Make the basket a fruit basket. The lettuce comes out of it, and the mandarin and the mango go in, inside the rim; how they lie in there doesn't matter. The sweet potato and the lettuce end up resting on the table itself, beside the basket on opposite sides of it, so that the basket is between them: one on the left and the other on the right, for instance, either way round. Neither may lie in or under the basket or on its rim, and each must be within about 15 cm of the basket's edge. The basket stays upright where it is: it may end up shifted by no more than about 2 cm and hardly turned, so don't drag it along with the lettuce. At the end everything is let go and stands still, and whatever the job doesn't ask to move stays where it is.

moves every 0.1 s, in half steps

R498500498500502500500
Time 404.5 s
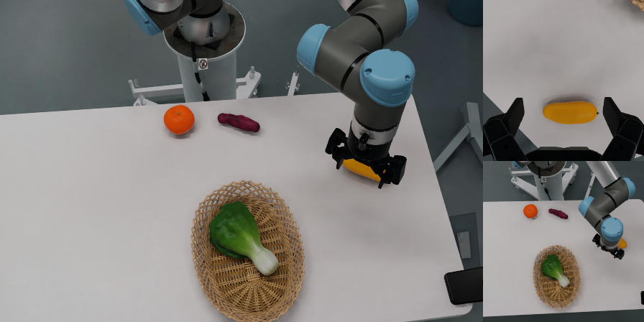C562 R562706348511599493583487446087

R492502493502510500500
R483506485502520500500
R472510474504536500500
R459514461506550500500
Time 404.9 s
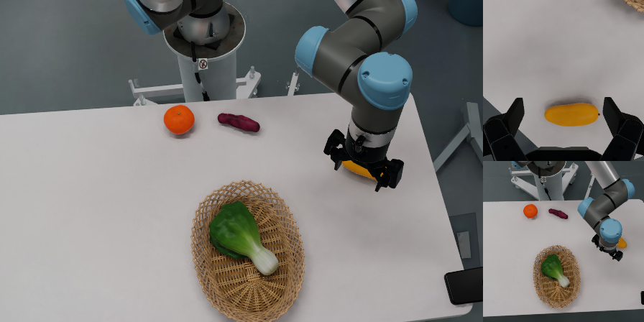C562 R561706346510599493579487440087

R445518452508564501500
R434522443508576501500
R423526436510588501500
R415528431510596501500
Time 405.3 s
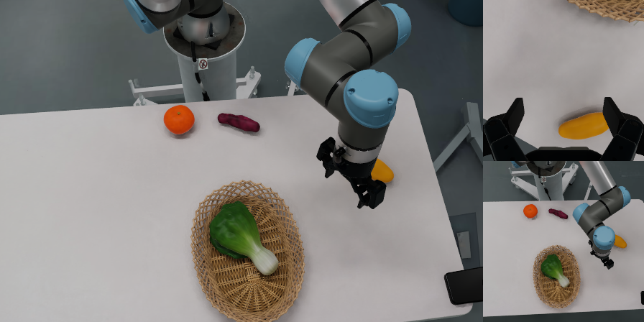C562 R555709341508599493561490422087

R405530427510604501500
R397532424510610501500
R391534424510612501500
R387536425510614501500
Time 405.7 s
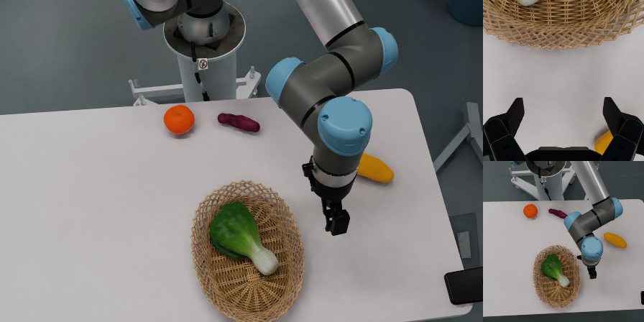C562 R543712332505600495522494403087

R385536429510614501500
R385536433510612503500
R386534437508608503500
R392532444508602503500
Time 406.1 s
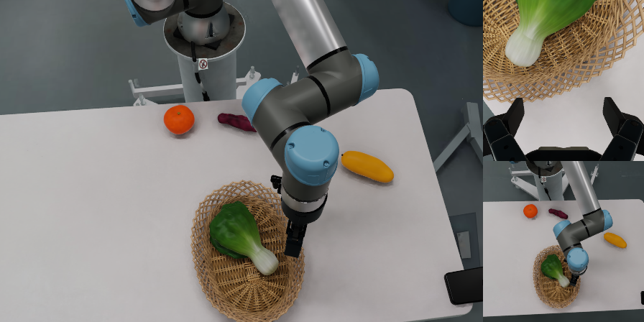C562 R528717323502600497470498405087

R399530450506594502500
R409528457506584502500
R420524464504572502500
R434520473504558502500
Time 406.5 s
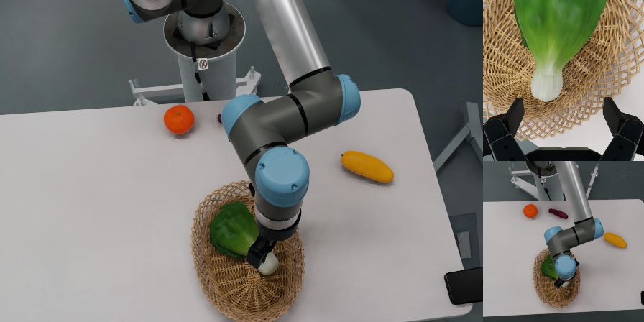C562 R517721317501600499438500421087

R451514480502542502500
R469508488502526502500
R483504493502516500500
R490502495500508500500
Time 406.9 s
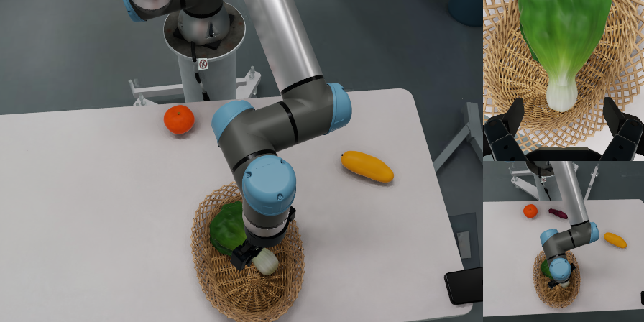C562 R512722316500600500428500431087

R494502498
hold
hold
hold
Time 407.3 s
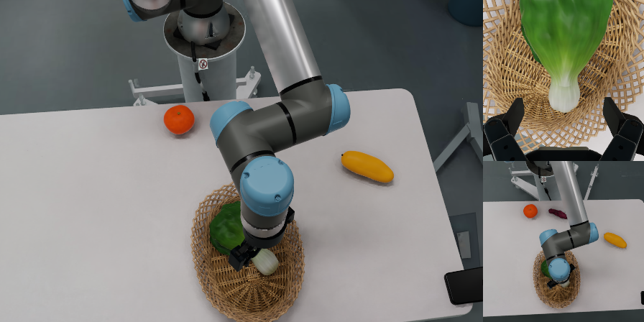C562 R512722315500600500427500432087

hold
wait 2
R502510500500500500490
R502522500500500500490
R502524500500500500490
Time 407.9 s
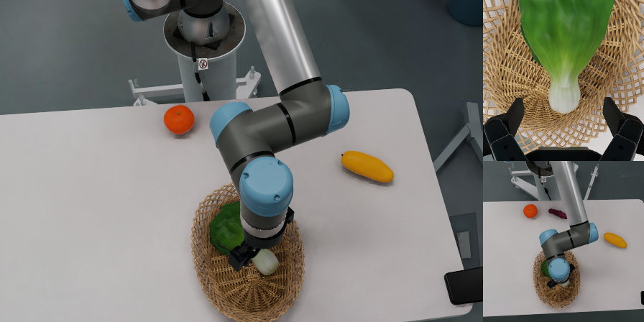C562 R511723315500600499427500432087

R500532500
R500538500
R500532500
R500536500
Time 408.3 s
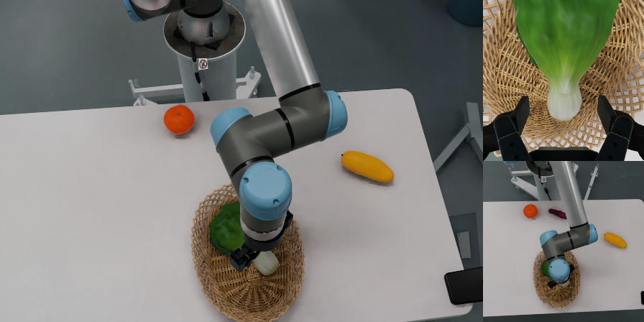C562 R512727315500600500427500432077

R500538500
R500532500
R500536500
R500538500
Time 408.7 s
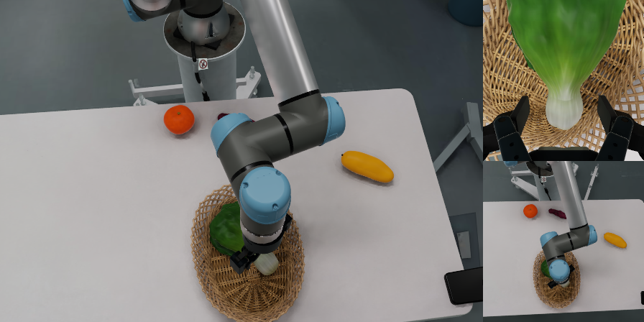C562 R512731315500600500427500432077

R500532500
R500530500
R500526500
R500522500
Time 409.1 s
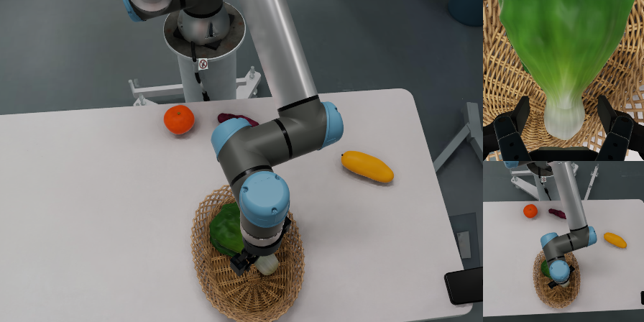C562 R512734315500600500427500432077

R500518500
R500512500502500500479
R500506500502500500479
R500504500500500500460
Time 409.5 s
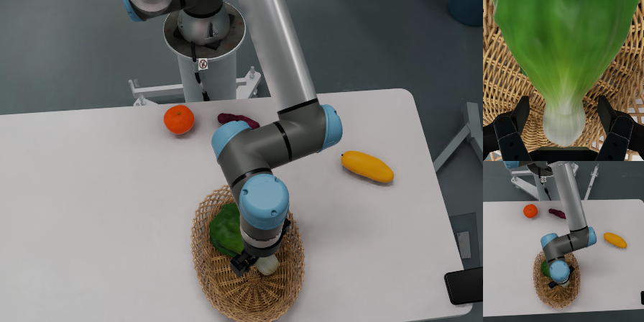C562 R512737315500600500427500432070

R500502500500500500460
R500500500500500500460
R500500500500500500460
R500500500500500500460
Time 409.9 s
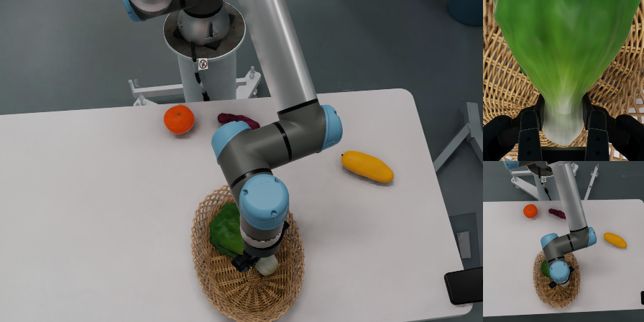C562 R512737315500600500427500432042

R500500500500500500460
R500482500500500500460
R502464500500500500460
R514430501
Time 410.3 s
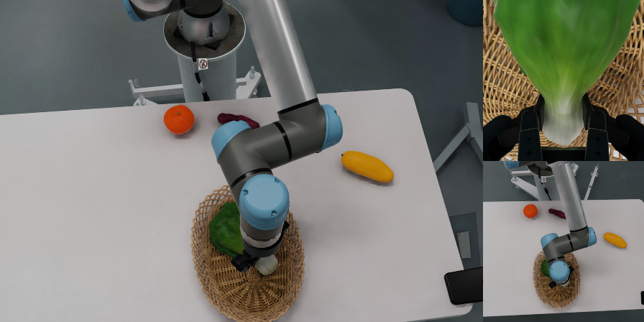C562 R511736316500600500427500432042

R526396502
R546388503
R560390505
R574400506
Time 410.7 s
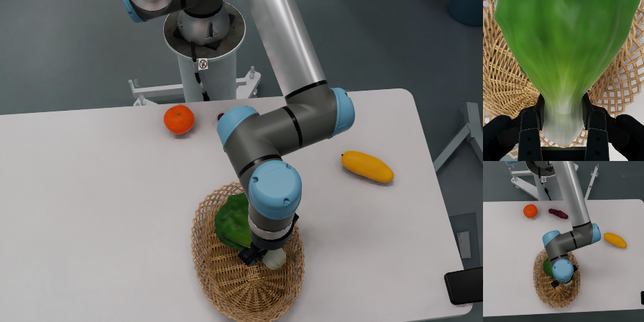C562 R516724316500600500427500432042

R584412506
R568434505
R550456504
R530472502
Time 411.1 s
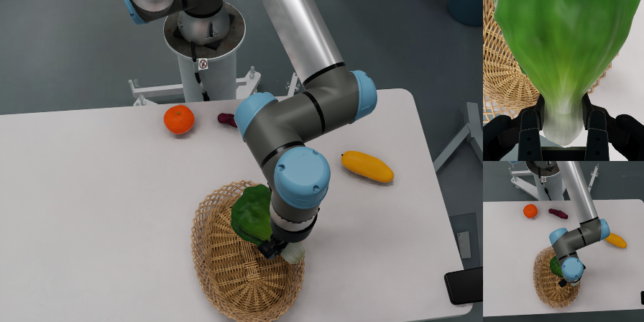C562 R523716316500600500427500432042

R516484501
R510490501
R506492500
R504494500
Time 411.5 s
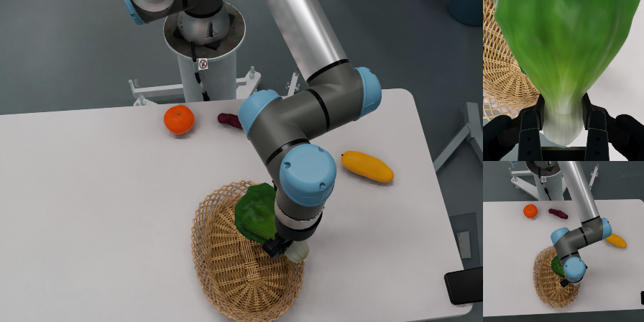C562 R525715317500600500427500432042

R502496500
hold
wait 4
R528506498500490500490
R600518498500466500490
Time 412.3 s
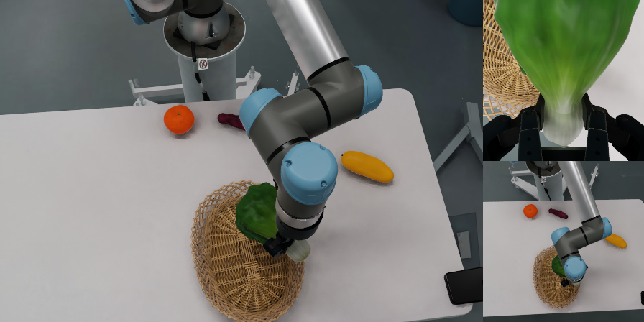C562 R526714317500600500427500432042

R694534503500436500490
R776550515500410502490
R737544516502424502490
R748548531502420502490
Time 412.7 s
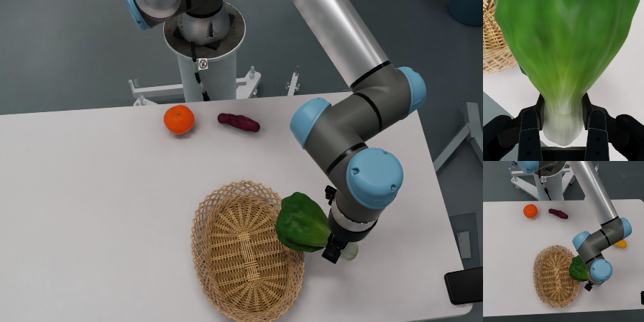C562 R553718317500600500451500413042

R704544533500434502490
R648534527500452500490
R595524519500468500490
R551514512500482500490
